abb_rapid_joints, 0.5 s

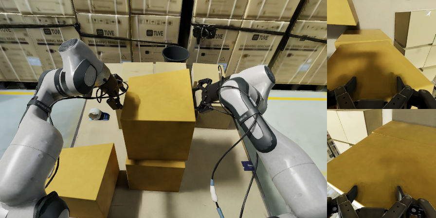R joints 27 -22 -23 -110 28 117 80, 545 -201 595, 40 57 -72, -89 4 -46, 89. L joints -8 -7 -4 -90 -22 100 -95, 549 113 590, 22 -40 -89, 96 -5 26, 89. Camera -127 3 1235, 69 -7 -72, -5 -100 5
T_ROB_R: MoveAbsJ [27.5,-22.1,-22.8,-110.1,27.7,116.7,80.3], vmax, fine, tool0;
T_ROB_R: g_MoveTo 88.9;
T_ROB_L: MoveAbsJ [-7.7,-7.1,-3.7,-90.0,-21.6,100.5,-95.4], vmax, fine, tool0;
T_ROB_L: g_MoveTo 89.2;

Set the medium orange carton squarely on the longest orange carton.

T_ROB_R: MoveAbsJ [28.2,-22.9,-22.4,-111.4,29.4,117.7,80.2], vmax, fine, tool0;
T_ROB_R: g_MoveTo 88.6;
T_ROB_L: MoveAbsJ [-8.2,-7.1,-4.0,-90.4,-23.7,101.6,-94.5], vmax, fine, tool0;
